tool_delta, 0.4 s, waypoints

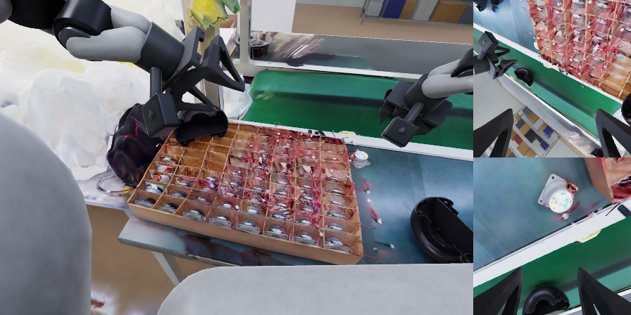R 354 337 420, 5 94 33, -76 -17 62, 49. L -25 200 332, 71 68 19, -70 65 28, 73. Base. Camera 459, -1 72 70, 100 1 0

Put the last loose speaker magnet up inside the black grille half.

R516514539519517544501 L500500500500500500502 B500500500
